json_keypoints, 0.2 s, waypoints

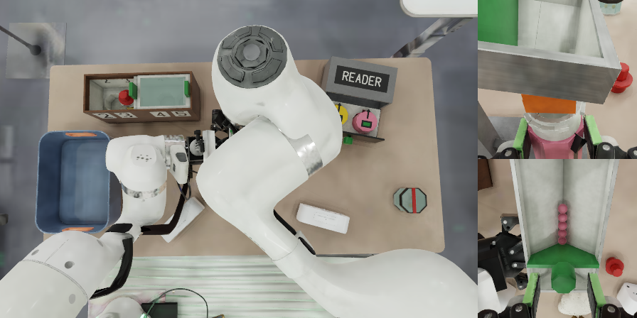R 576 -14 243, 0 0 -100, -4 -100 0, 43. L 547 -10 77, 6 -93 -36, -100 -6 0, 49. Camera 457 -1 845, 8 1 -100, -2 -100 -1
{"right": {"points": [576.2, -14.3, 362.6, 577.4, 17.2, 242.6, 574.9, -46.0, 242.6]}, "left": {"points": [539.7, 102.2, 120.5, 512.4, -11.7, 77.2, 581.2, -7.4, 77.4]}}

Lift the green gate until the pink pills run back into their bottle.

{"right": {"points": [576.3, -14.8, 354.5, 577.3, 17.4, 234.6, 574.8, -46.2, 234.4]}, "left": {"points": [539.6, 102.2, 120.5, 532.1, -10.5, 77.3, 561.4, -8.6, 77.4]}}
